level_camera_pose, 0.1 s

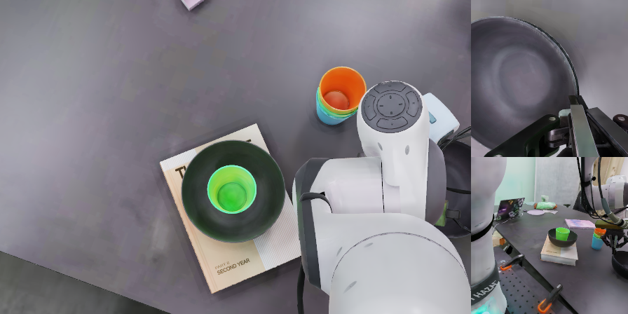R 274 980 184, 28 96 -5, -94 28 18, 3. Camera 1061, 0 98 22, 100 0 0
R569745296528596495406528518003

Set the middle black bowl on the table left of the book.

R568734296528596495406528518000
